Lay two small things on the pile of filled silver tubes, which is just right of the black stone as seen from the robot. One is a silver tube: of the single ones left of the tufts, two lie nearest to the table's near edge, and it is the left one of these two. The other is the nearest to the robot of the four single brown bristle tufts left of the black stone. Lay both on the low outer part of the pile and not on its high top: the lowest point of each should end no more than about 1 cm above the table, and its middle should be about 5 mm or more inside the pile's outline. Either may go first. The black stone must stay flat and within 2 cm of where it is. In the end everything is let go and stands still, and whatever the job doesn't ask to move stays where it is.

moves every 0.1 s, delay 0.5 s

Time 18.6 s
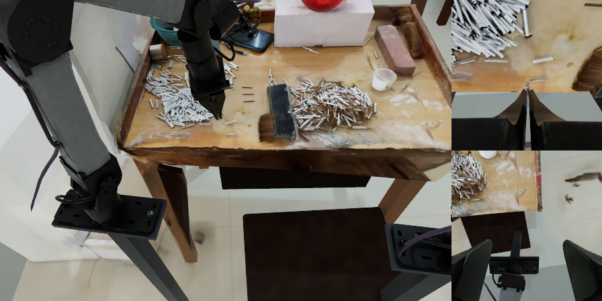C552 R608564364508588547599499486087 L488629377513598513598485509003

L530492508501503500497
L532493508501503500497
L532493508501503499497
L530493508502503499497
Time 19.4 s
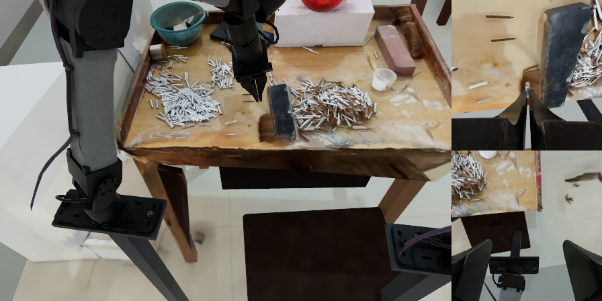C552 R608564364508588547599499486087 L511628388519597516598481501003

L532495507502502498497
L527495506502502498497
L526500505
L522503503501502500497
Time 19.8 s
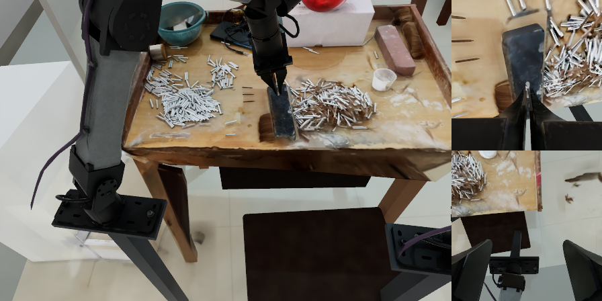C552 R608564364508588547599499486087 L522628393522596518597478497003

L523505504
L514503499
L510502498
L507502497
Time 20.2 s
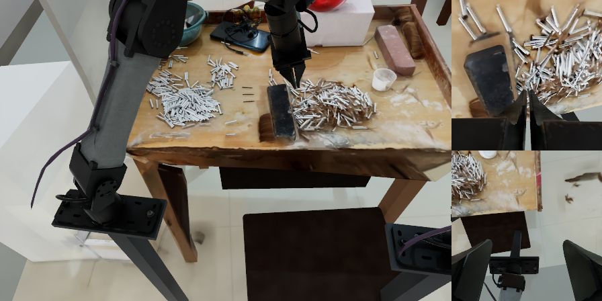C552 R608564364508588547599499486087 L532628397526595520597475495003

L508503499
L508504498
L508503498501502501497
L507501498
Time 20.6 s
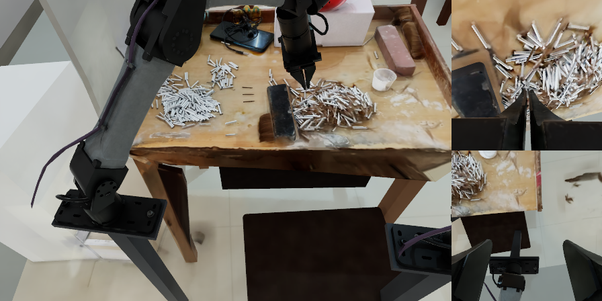C552 R608564364508588547599499486087 L539632399527594520596474494003

L507501498
L506501498501502501497
L506499498
L506496498
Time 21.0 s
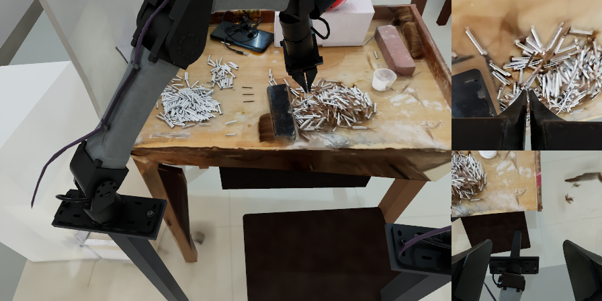C552 R608564364508588547599499486087 L540635400526595519597475495003

L504494497
L504494497
L504494497
L504494497
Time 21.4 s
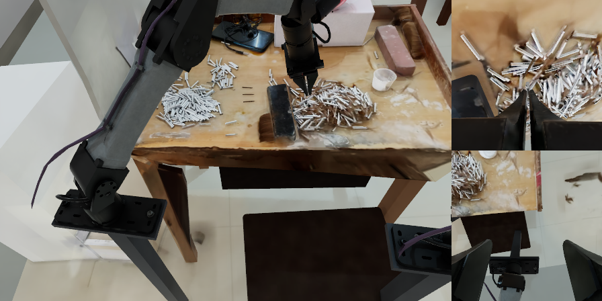C552 R608564364508588547599499486087 L540637400525595518597475495003

L503495497
L500498498
L498500499
L497500500
hold
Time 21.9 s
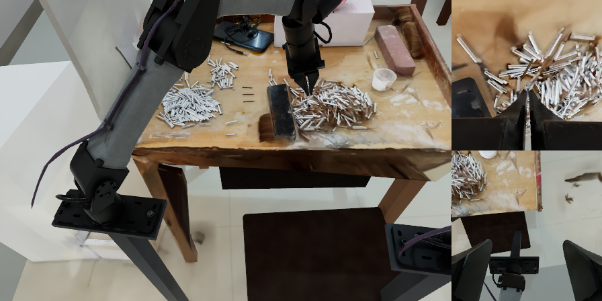C552 R608564364508588547599499486087 L541637400526595519597475494003

hold
hold
hold
L500499500500500500514
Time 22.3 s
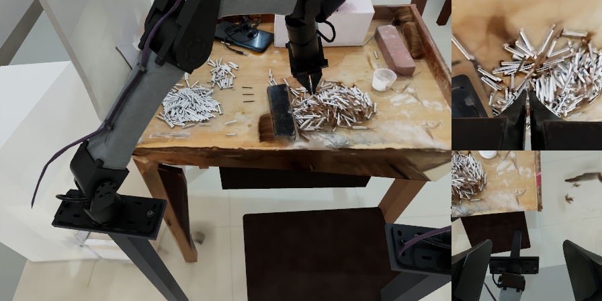C552 R608564364508588547599499486087 L542636400526595519597475493003

L500499500500500500507
hold
hold
hold
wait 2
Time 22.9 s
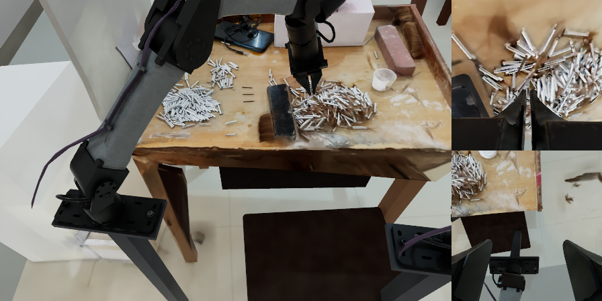C552 R608564364508588547599499486087 L542636399526595519597475493008

L501494501501500499500
L502488502502500498500
L501476502503500496500
L501464501504500495500
L495452497505500494513
L489440492506500493513
L481440488505500493531
L477449485504500495523
L483469489502500497514
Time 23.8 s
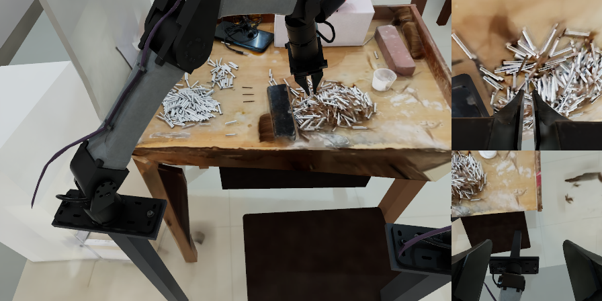C552 R608564364508588547599499486087 L542636399525595519597476493009

L490485492
L495493496
L495495496
L496494496
